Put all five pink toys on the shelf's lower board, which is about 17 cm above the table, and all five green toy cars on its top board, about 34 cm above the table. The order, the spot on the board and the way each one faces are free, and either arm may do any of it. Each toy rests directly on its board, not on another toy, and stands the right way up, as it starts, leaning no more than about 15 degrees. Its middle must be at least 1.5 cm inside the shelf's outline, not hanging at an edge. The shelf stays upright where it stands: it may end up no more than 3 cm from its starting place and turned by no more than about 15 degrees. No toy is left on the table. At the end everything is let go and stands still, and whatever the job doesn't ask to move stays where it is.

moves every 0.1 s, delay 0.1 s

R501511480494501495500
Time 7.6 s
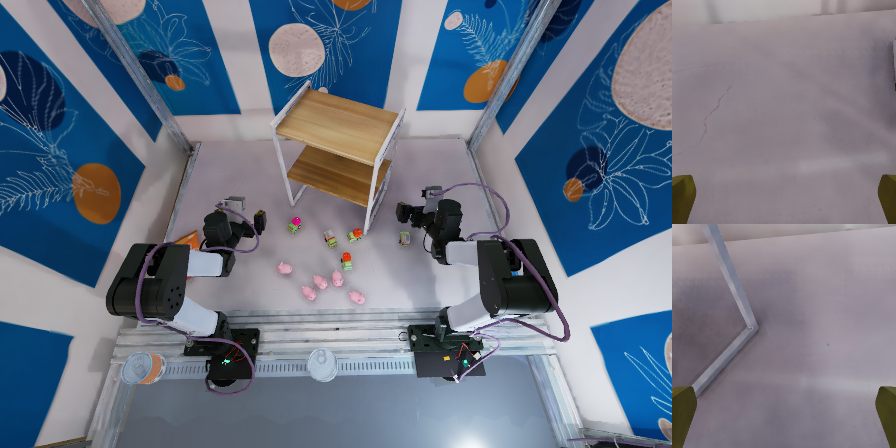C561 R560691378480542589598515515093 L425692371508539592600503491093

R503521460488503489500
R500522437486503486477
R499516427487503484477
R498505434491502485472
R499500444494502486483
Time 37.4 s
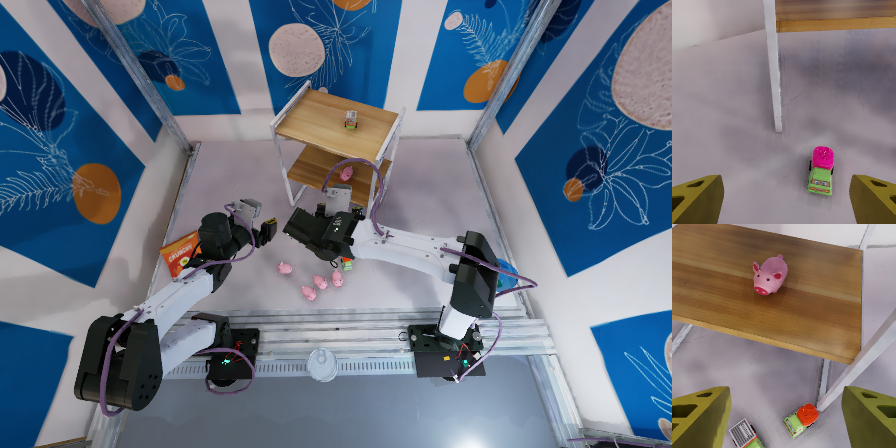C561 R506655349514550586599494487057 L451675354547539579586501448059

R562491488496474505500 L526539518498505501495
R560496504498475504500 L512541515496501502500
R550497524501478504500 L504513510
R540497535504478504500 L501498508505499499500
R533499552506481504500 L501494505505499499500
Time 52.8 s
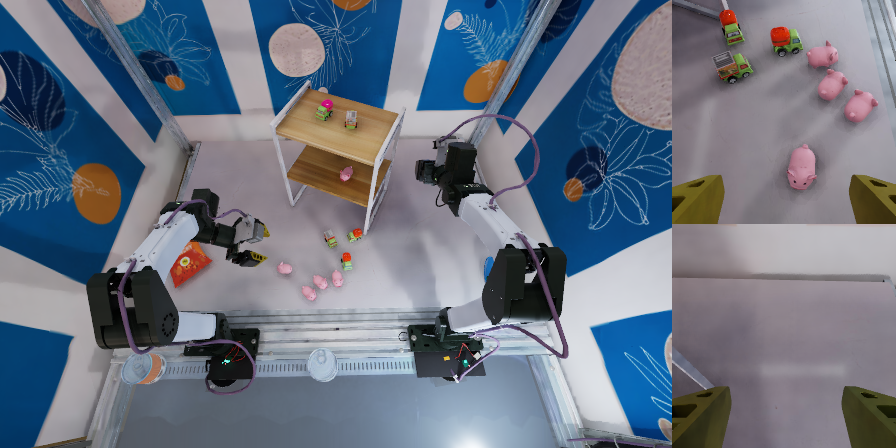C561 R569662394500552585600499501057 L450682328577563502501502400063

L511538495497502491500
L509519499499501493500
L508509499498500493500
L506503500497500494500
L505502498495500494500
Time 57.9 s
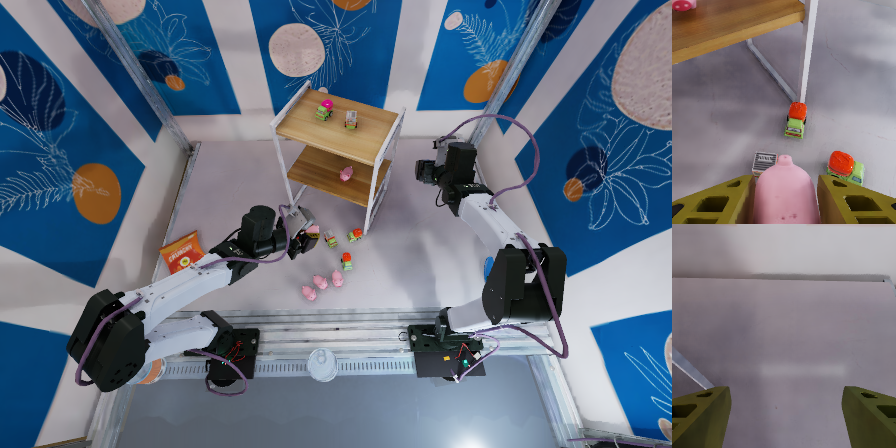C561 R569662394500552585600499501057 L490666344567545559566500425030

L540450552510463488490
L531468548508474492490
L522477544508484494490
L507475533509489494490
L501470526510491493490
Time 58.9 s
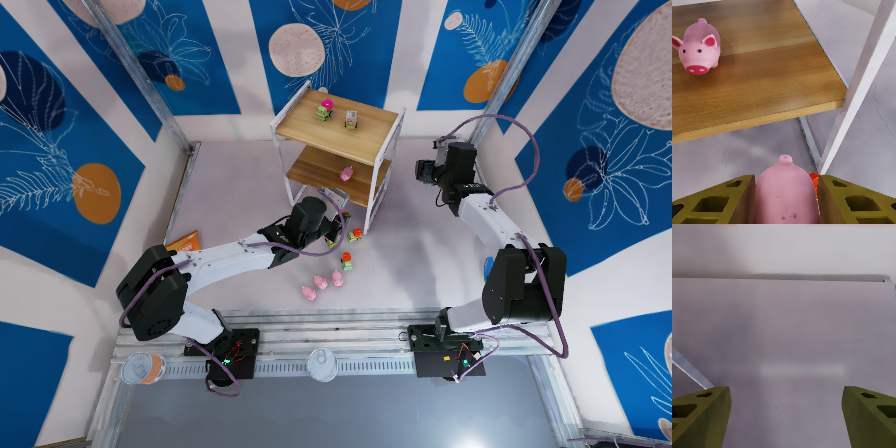C561 R569662394500552585600499501057 L503665356554545571579500439030

L498475512508495494490
L498484506505497496490
L499490502503498498490
L500494500
L500496499
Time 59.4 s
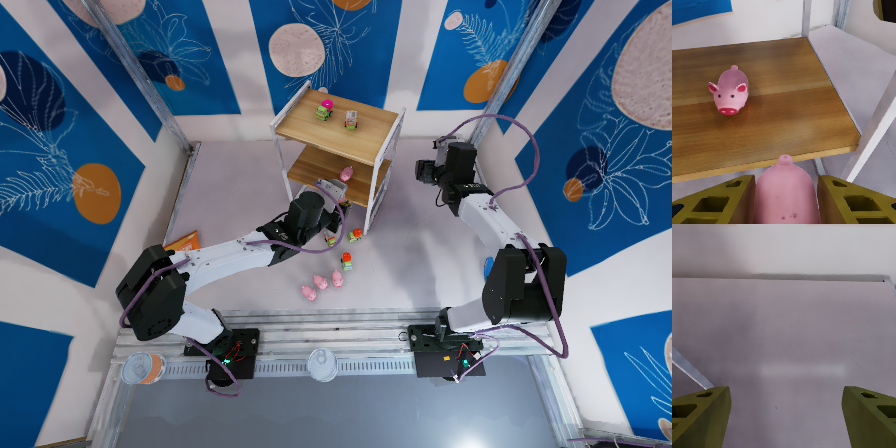C561 R569662394500552585600499501057 L503660359552538577583501444030

L501497498
L502497498
L501497498
L501497498
L501498498
L501499498
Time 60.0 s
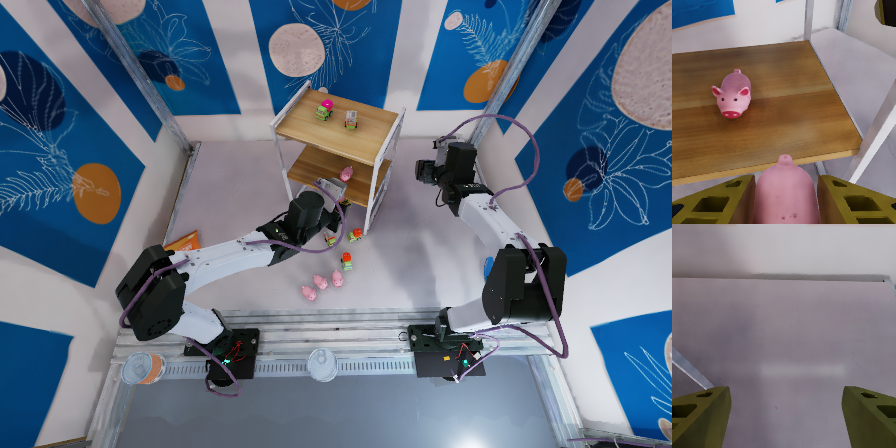C561 R569662394500552585600499501057 L503659359552537577583501444030

hold
hold
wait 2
L508502511500502499490
L516503522501503499490
L525510532500503500490
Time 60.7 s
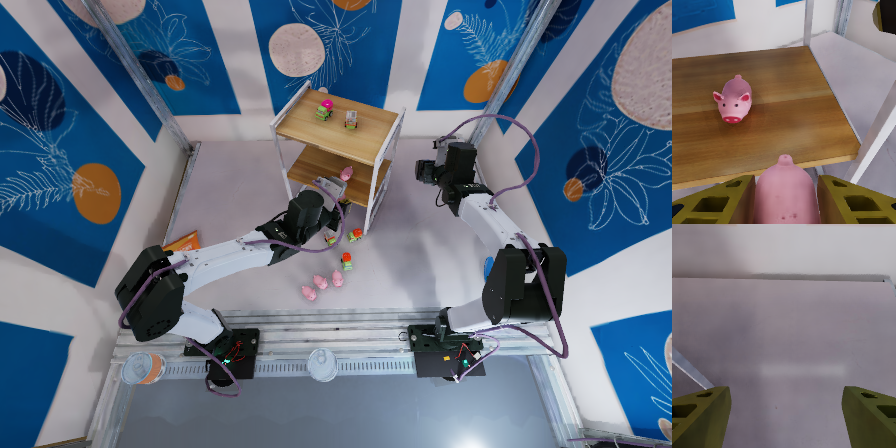C561 R569662394500552585600499501057 L505655363553534578583499444030

L527525538498503502490
L523534532496503505490
L518534525495503506490
L514525517498503504490
L511520511500502502490
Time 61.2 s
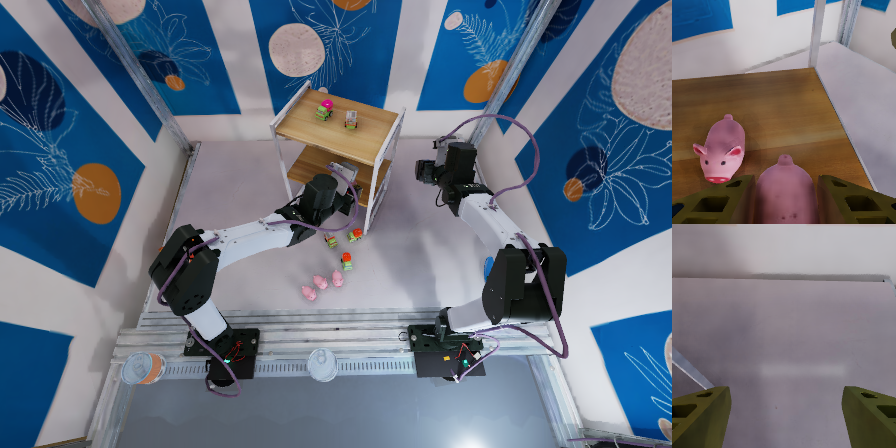C561 R569662394500552585600499501057 L512659373552535578583498445030

L506525506499502503490
L504528504499502503490
L503527503498502504490
L503527502498502504490
L502528502497502504490
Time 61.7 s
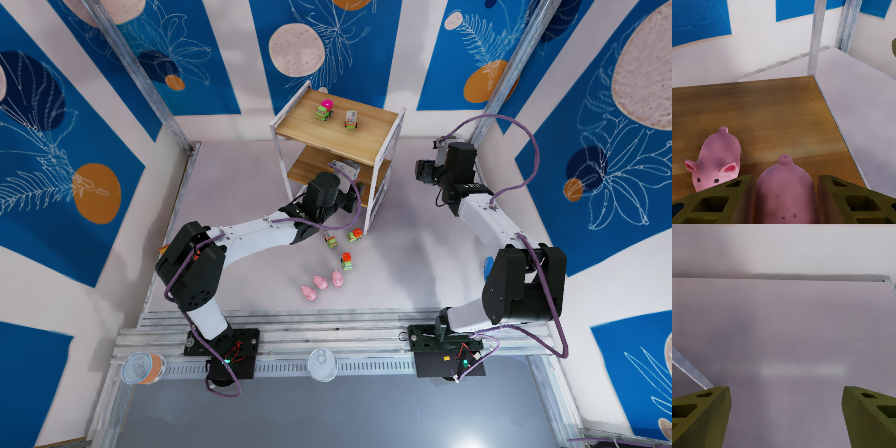C561 R569662394500552585600499501057 L513659374553533578583498445030

L502528502497502505490
L502529502497502505490
L502529502497502505490
L501526501497502504490
L500517500498502503490
L499508499
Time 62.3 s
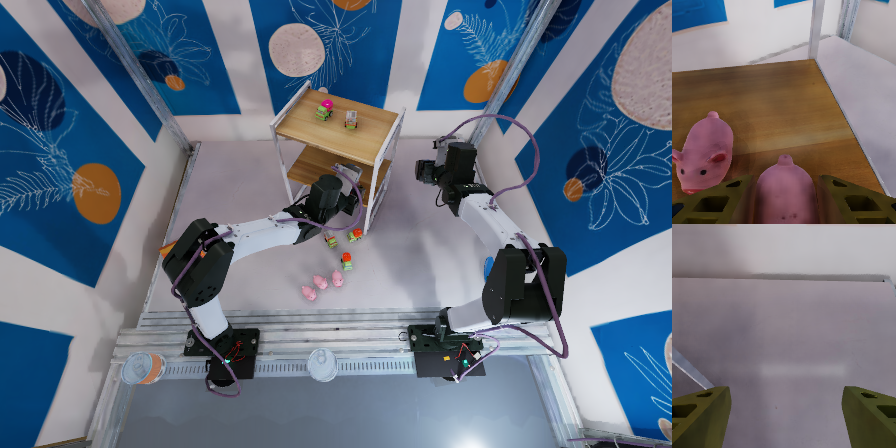C561 R569662394500552585600499501057 L513665375553537576582500443030

L500503499
L500503499
L499502499
L499502499
hold
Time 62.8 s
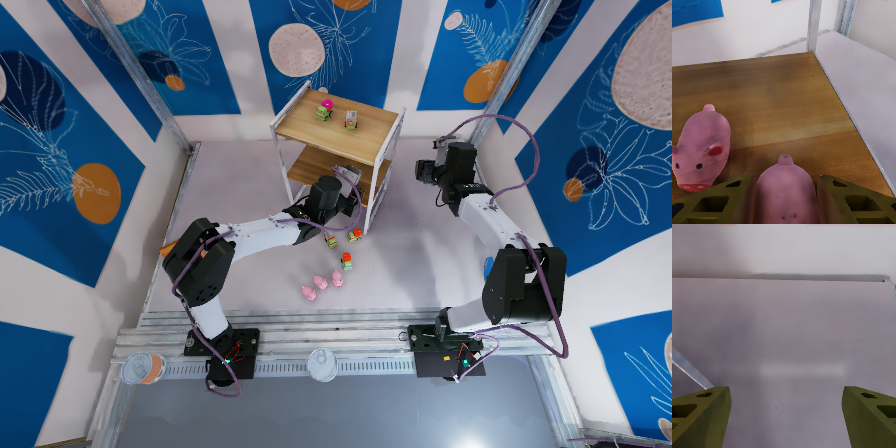C561 R569662394500552585600499501057 L513666375553537576582500443030

hold
hold
hold
L500499500500500500514
L500499500500500500514
L500499500500500500512
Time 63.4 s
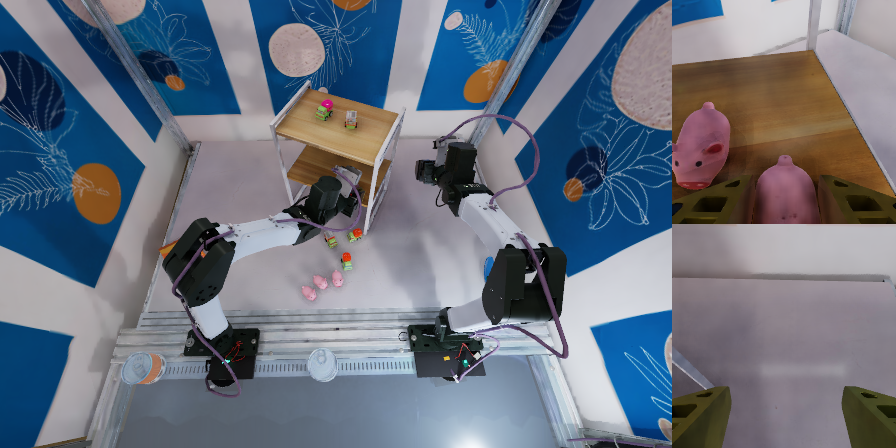C561 R569662394500552585600499501057 L513666375553537576582500443042

hold
L494494491500498501500
L487489483500496501500
L481488475500496501500
L477480473500496500500
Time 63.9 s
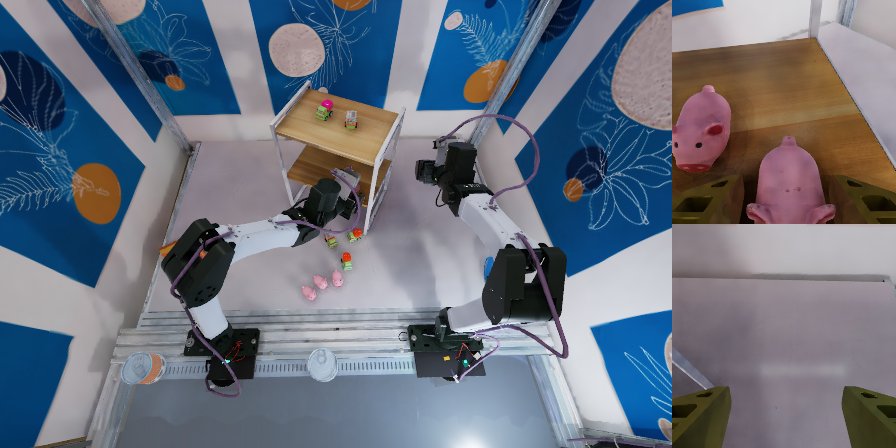C561 R569662394500552585600499501057 L510668371552540576582501443042

L471479464499495500500
L464484458496493500500
L452500440490492505516
L444511428486492510516
L438521419480491515525
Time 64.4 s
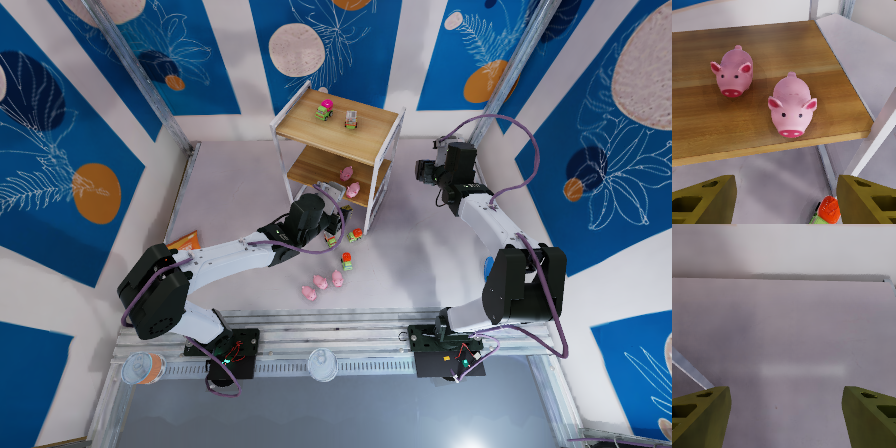C561 R569662394500552585600499501057 L498664353549545575584500445058

L435528416476491519518
L441524420474490519512
L445521422473490519500
L455536428474490520500
L463545435477490519500
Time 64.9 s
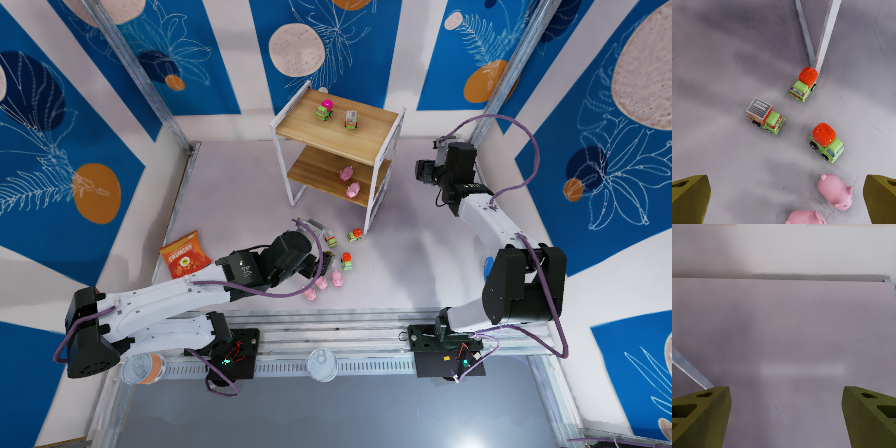C561 R569662394500552585600499501057 L484670321539571559584498446078

L480547457492493508500
L494546478506496497500
L491545491509497497500
L493530498508498495500
L500505504507497493500
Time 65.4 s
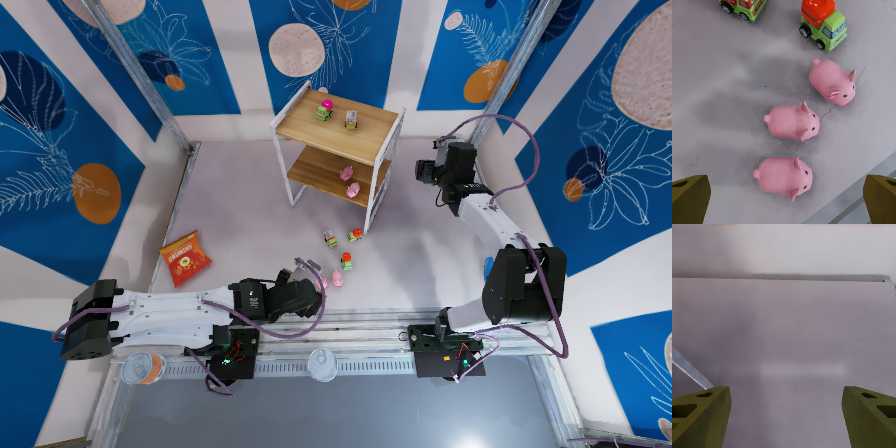C561 R569662394500552585600499501057 L478693307533579553583503444078

L502494505506497493500
L503489505505497494500
L500490504504497496500
L497493503504497498500
L495494503504497499500
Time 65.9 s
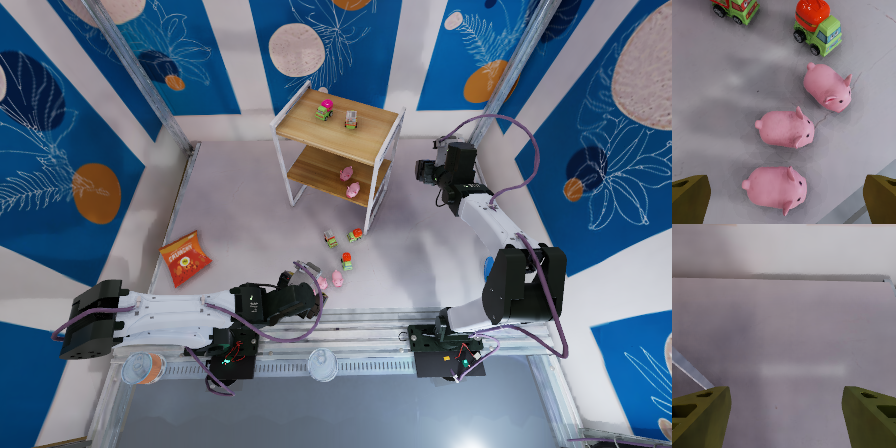C561 R569662394500552585600499501057 L480693307537575555583500444078

L495495503503497500500
L496497502502497500500
L497500501
L497501500
L497501500
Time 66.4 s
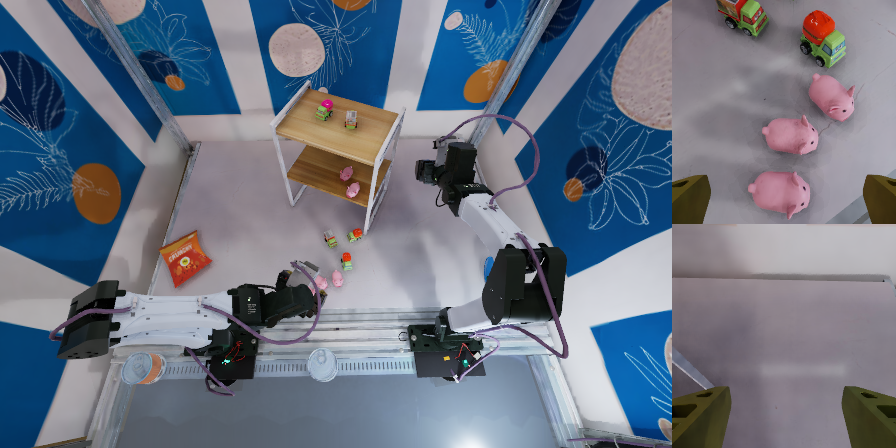C561 R569662394500552585600499501057 L480691308536573558585500447078

L498501499
L498502499
L498502499
L499501499
hold
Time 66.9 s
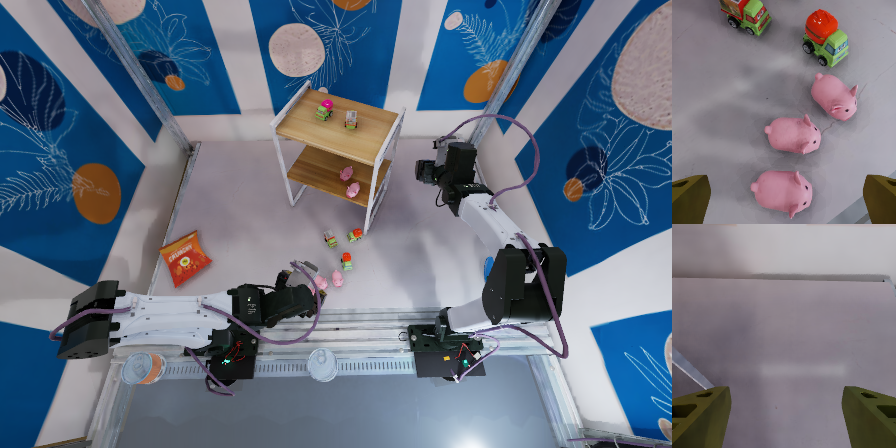C561 R569662394500552585600499501057 L479692308536573558585500447078

hold
hold
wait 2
L506505503504502497500
L511511506508502494500
L510522507511503492500
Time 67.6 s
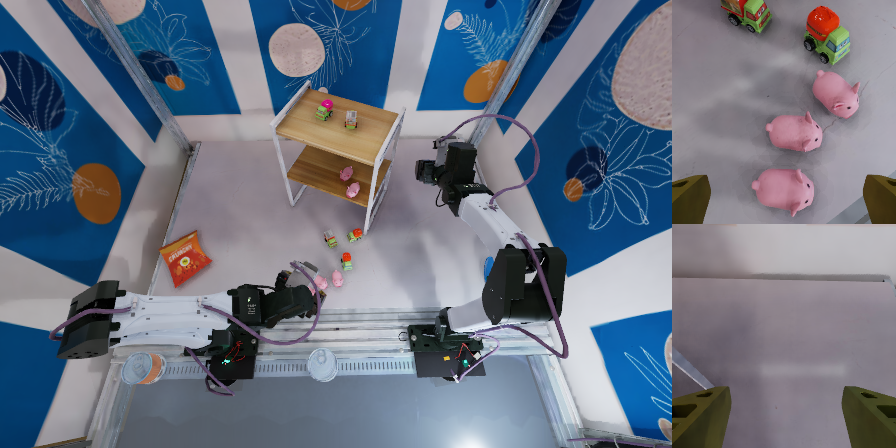C561 R569662394500552585600499501057 L479695308536572559585501447078

L509526507512503491500
L508520506511503491500
L510511506509502491500
L513503506508502490500
L512503505508502491500
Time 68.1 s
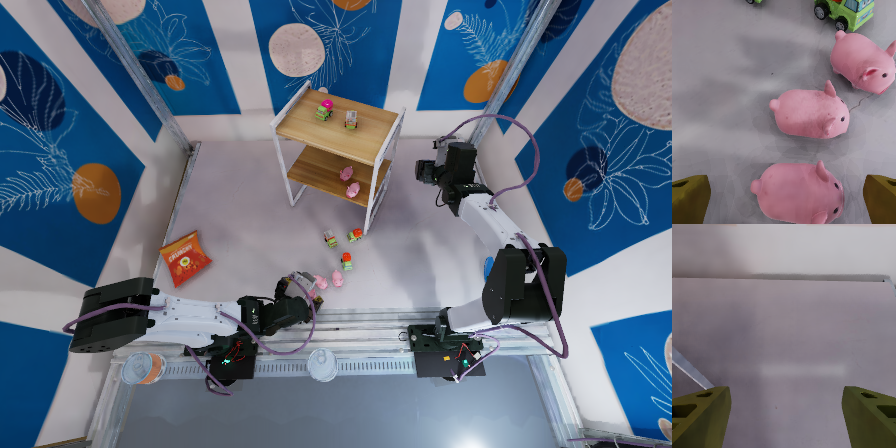C561 R569662394500552585600499501057 L477706309539566564584503445078

L509504504507502493500
L508505503506502494500
L508500504506501493500
L507498503505501493500
L506496502503501494500
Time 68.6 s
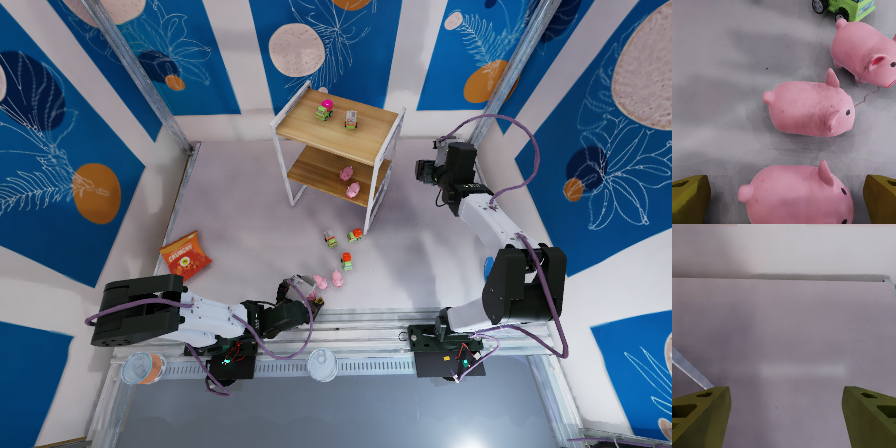C561 R569662394500552585600499501057 L477710309542562566583503444078

L504497502502500496500
L503498501501500498494
L501499501501500499494
L501499501501500499493
L501499501
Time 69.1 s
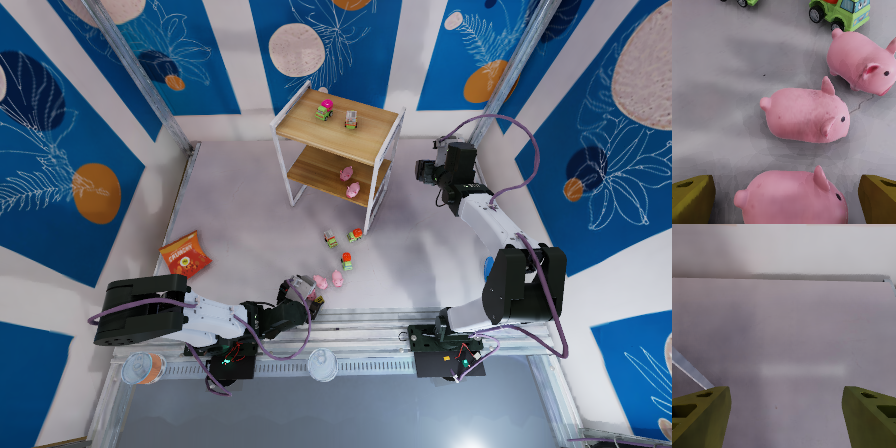C561 R569662394500552585600499501057 L478709309544561566583501444071

L501499501501500499495
L501499501
L501499501501500499494
L501499501
L501499501501500499495
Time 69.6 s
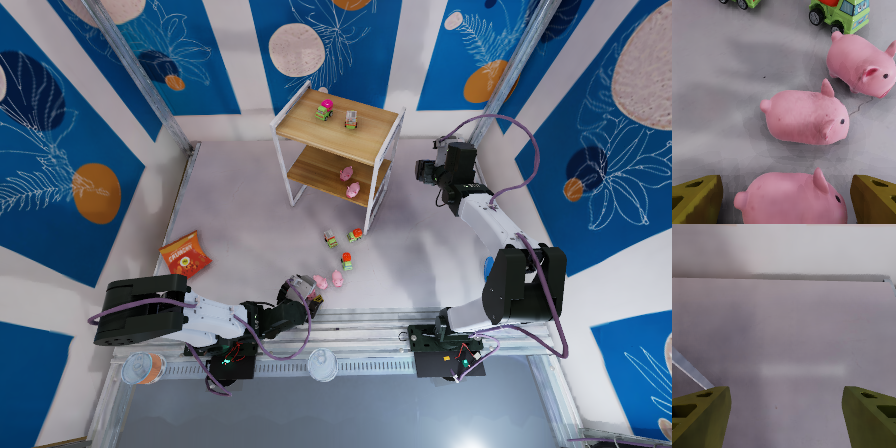C561 R569662394500552585600499501057 L478709309544560567583500445062

hold
L500500500500501500466
L500500500500501500467
L500500500500501501483
L501500500500501500483
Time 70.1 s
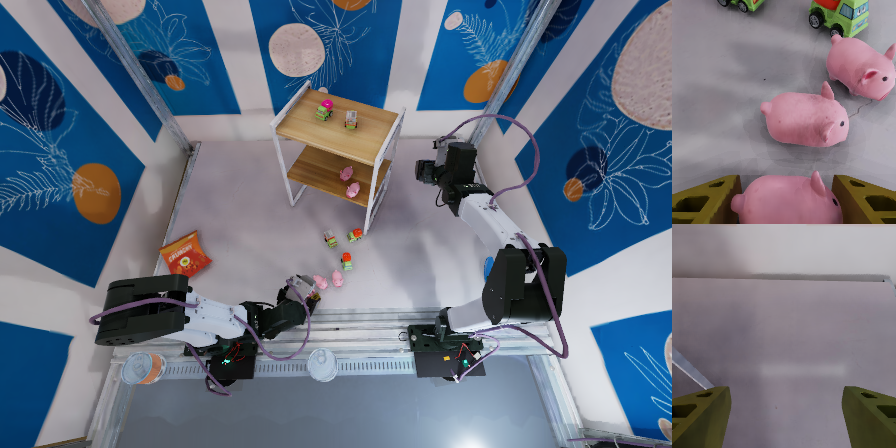C561 R569662394500552585600499501057 L478709309544559567583500444045

L501500499500500500483
hold
hold
L502491501500498499490
L503483503501497498490
L500471502502496499490
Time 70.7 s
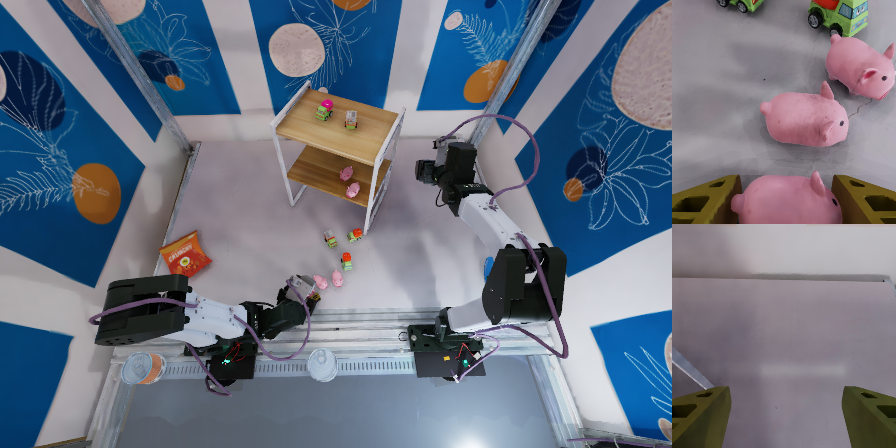C561 R569662394500552585600499501057 L478707310545559568583501445045

L496461502504496499490
L492445515508496499490
L487435529511495501490
L493425545513498497490
L501419553513503493490
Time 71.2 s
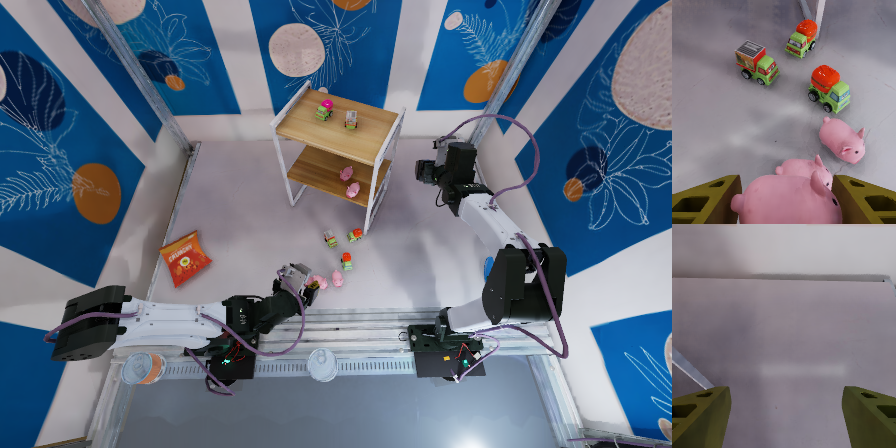C561 R569662394500552585600499501057 L478684318545546577587497450045

L502430560511506495490
L503437563510508497490
L504438567510508497490
L505436570511509496490
L506444572509506496490
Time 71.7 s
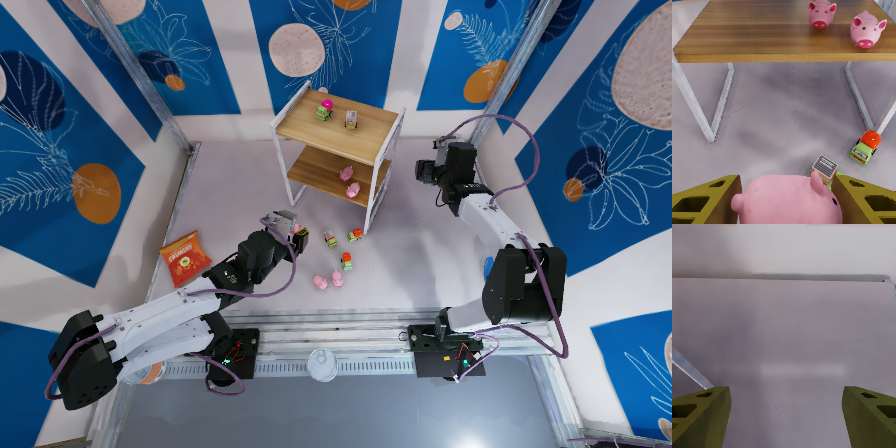C561 R569662394500552585600499501057 L471664348538538584591500459045

L505450574508503495490
L513477557503503497490
L517501541498503500490
L517505519498505500490
L513496509501505498490
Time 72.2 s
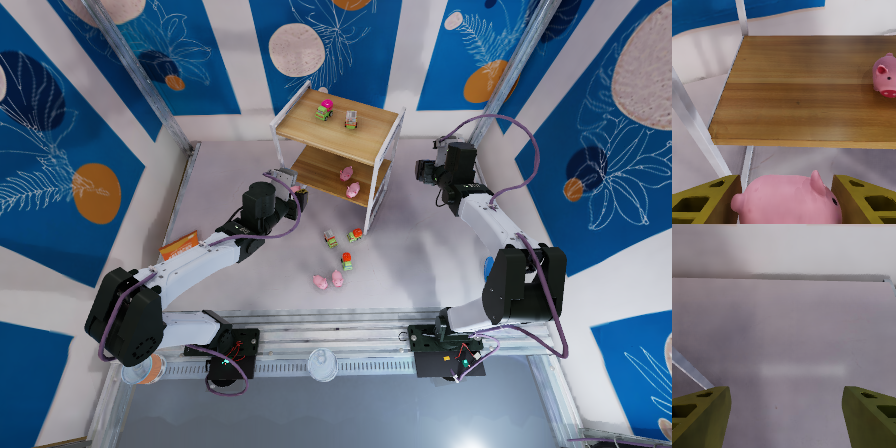C561 R569662394500552585600499501057 L471663371534541585593502462045

L510483503504505496490
L510480503504504496490
L510480503504504496490
L509480503504504496490
L507483503504503496490
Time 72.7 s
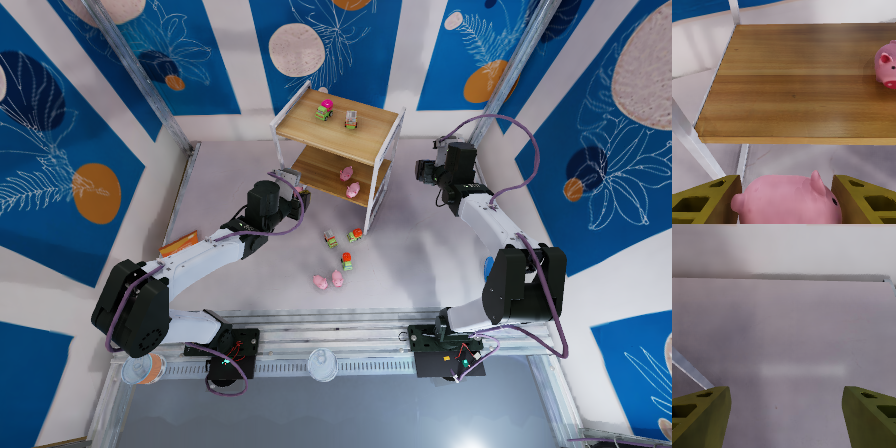C561 R569662394500552585600499501057 L472662371536540584592501460045

L505489501503503498490
L503493500
L502495500
L501496501
L500497500
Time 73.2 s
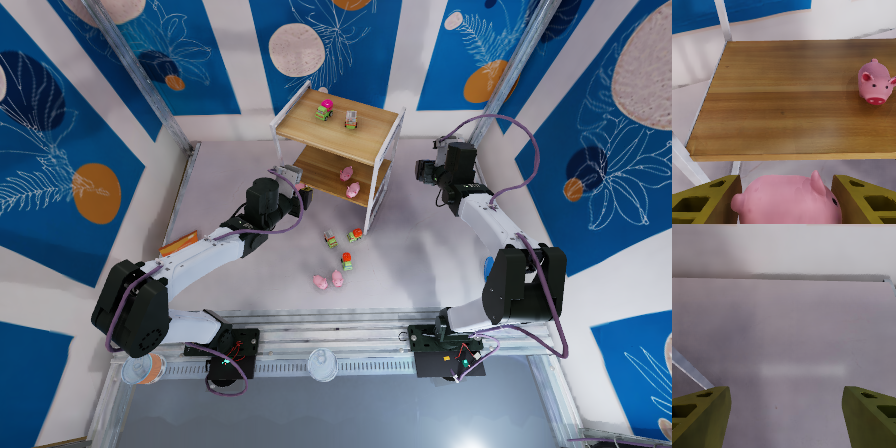C561 R569662394500552585600499501057 L474660371539538584591500458045

L499498500
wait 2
L506499513501499499490
L513499526502500498490
L520507540
L523521545499499500490
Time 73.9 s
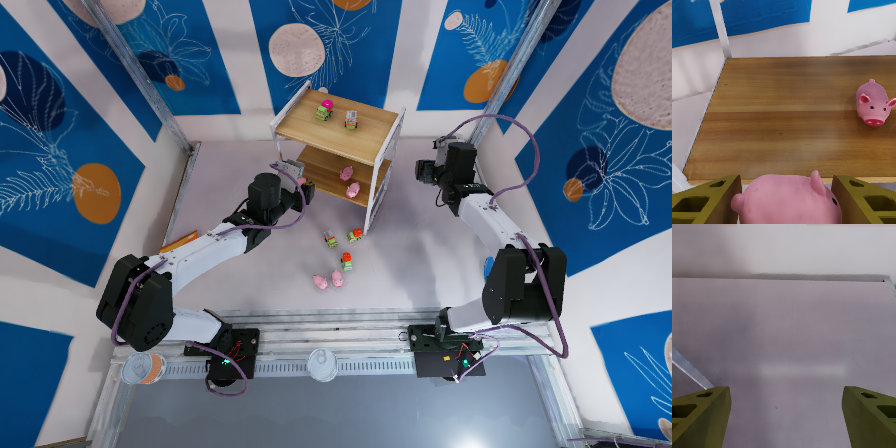C561 R569662394500552585600499501057 L478657378540534585590500457045

L518530538494499503490
L513531530492499505490
L509523527493499504490
L508522526493499504490
L507521526493499503490
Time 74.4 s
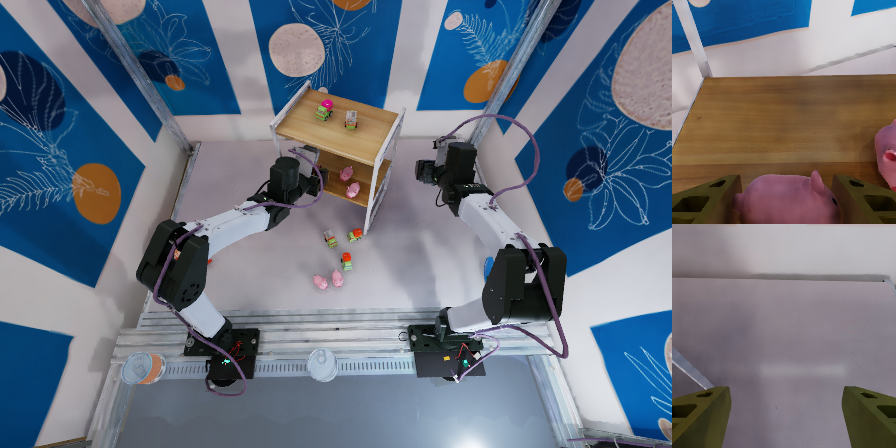C561 R569662394500552585600499501057 L486660392540534585590500457044

L507521526494499503490
L505519519497499502490
L503517513499499501490
L499520506
L498523505497499501490
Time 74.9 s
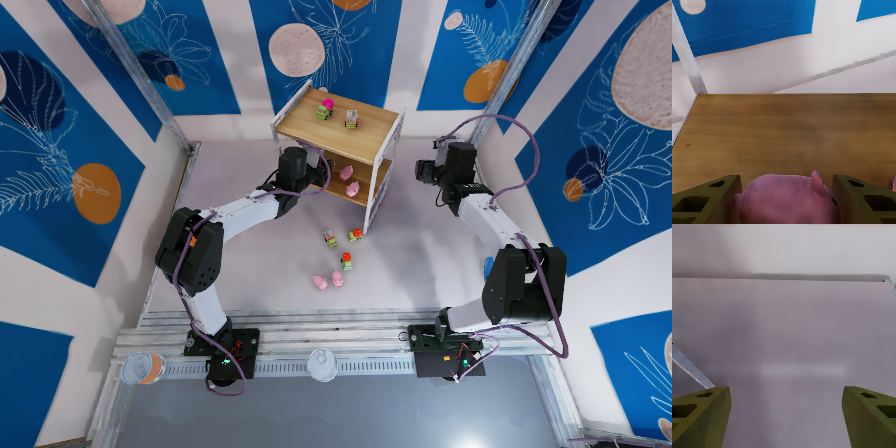C561 R569662394500552585600499501057 L489661398540534585591500458044

L497523503496499502490
L497524502496499502490
L497523502496499502490
L496523502496499502490
L496524502495499502490
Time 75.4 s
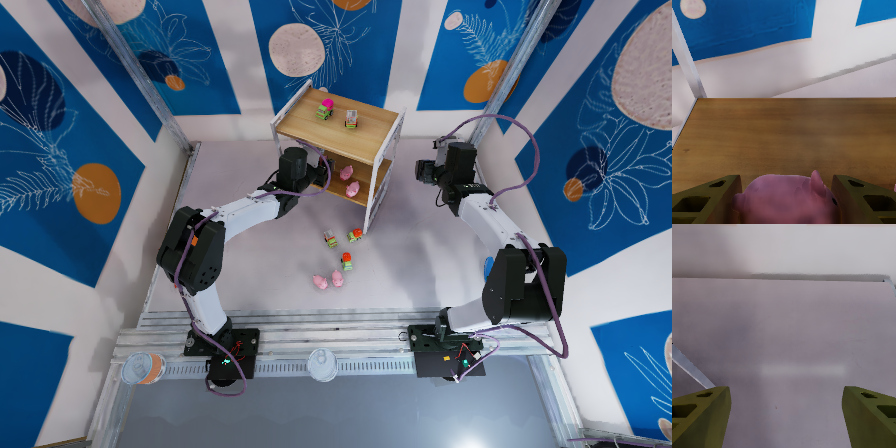C561 R569662394500552585600499501057 L489660399540533585591500458044

L496524502495499502490
L497522501496499502490
L497515500497500502490
L498509498
L498505498
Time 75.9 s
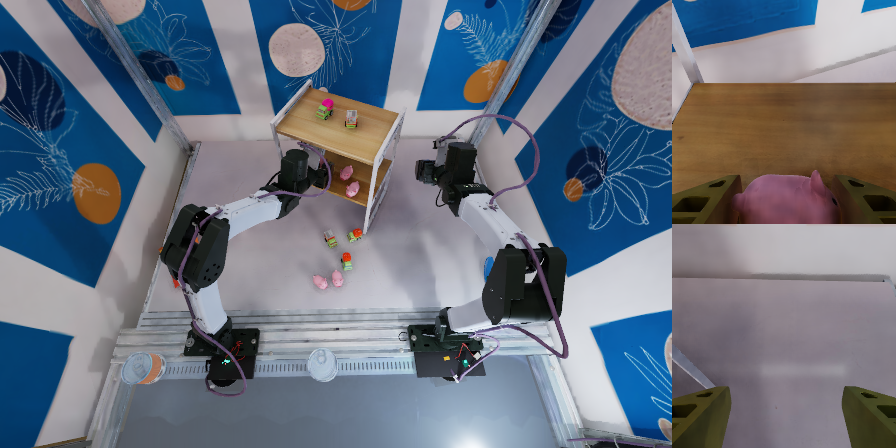C561 R569662394500552585600499501057 L488665399539536585591500458044

L499505498
L500503499
hold
hold
L500500500500500500522
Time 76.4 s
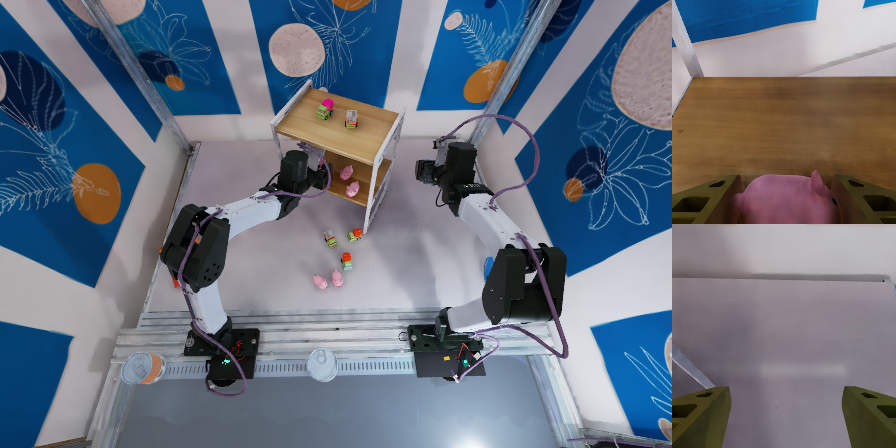C561 R569662394500552585600499501057 L488666399539537584591500458047

L500499500500500500522
L500499500500500500517
L500500500
L499490490501501499500
L497481480503502498500
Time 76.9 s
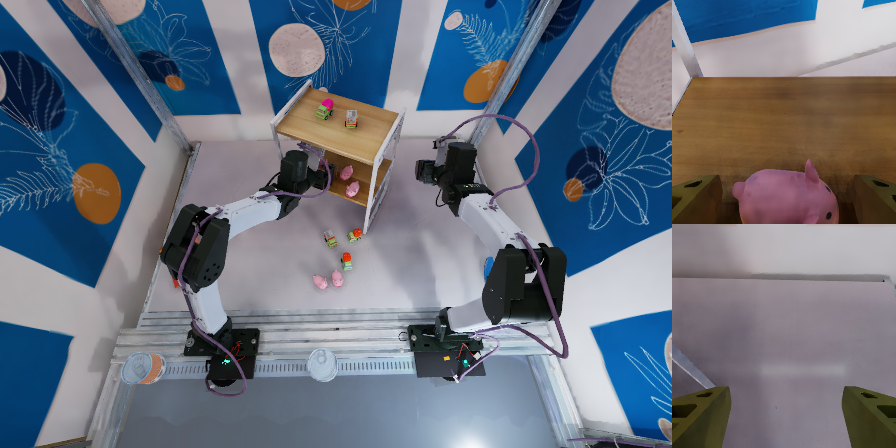C561 R569662394500552585600499501057 L488667399539537584591500458065

L495477466503504499500
L496466457504507498500
L490471440501514499500
L485480426496520501500
L480489408494532503500
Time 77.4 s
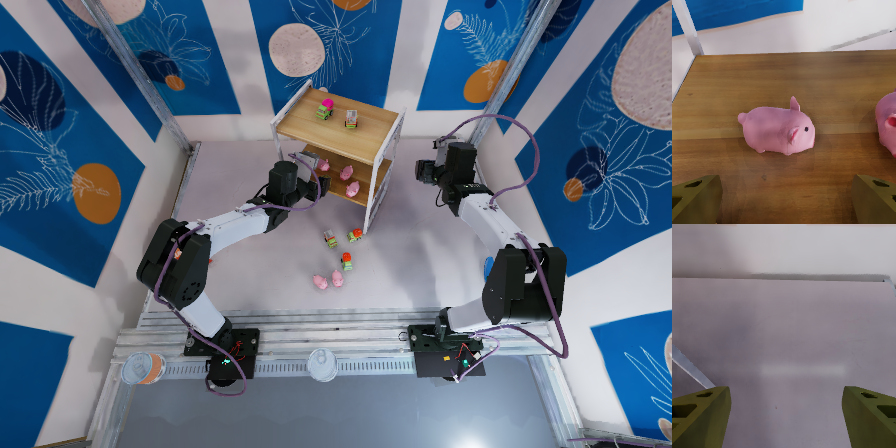C561 R569662394500552585600499501057 L483665381547539579586500449065

L478492399493543503500
L476499397495549502500
L481506396495554501500
L489512406496555501500
L494512416497554500500
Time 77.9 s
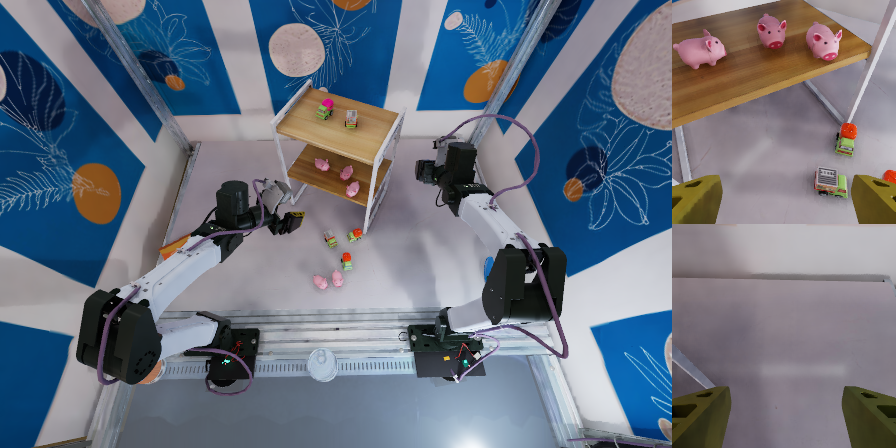C561 R569662394500552585600499501057 L469663350577544546551501414065

L498514426498549499500
L500511434499544498500
L504510441500540497500
L506510445500538497500
L509514453500536497500
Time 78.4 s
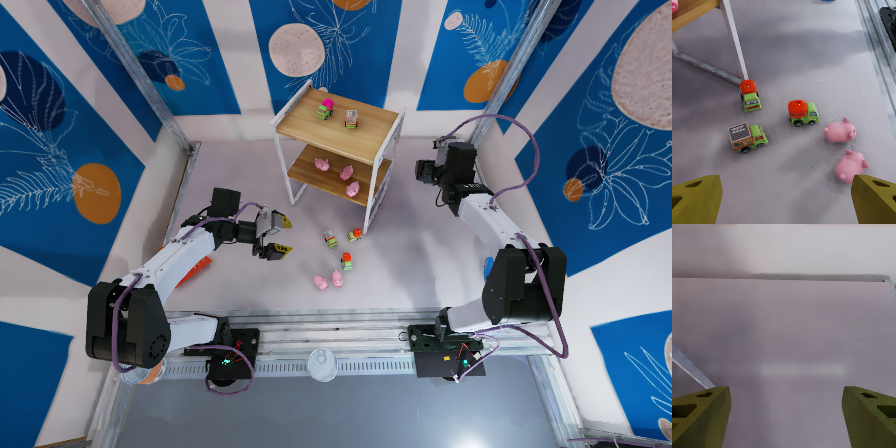C561 R569662394500552585600499501057 L467673332588547503502503400065

L512517461500534496500
L522531467497525496500
L529542471494516496500
L524534473494508497500
L515525480494504497500
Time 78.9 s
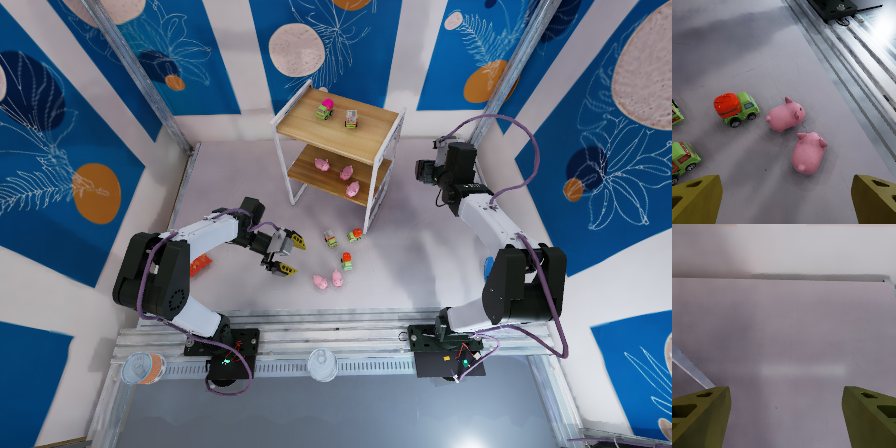C561 R569662394500552585600499501057 L474690321584548475471503404065

L508507491495500497500
L505499495495500497500
L503495493493500498500
L502495491491500499500
L502495489491500499500
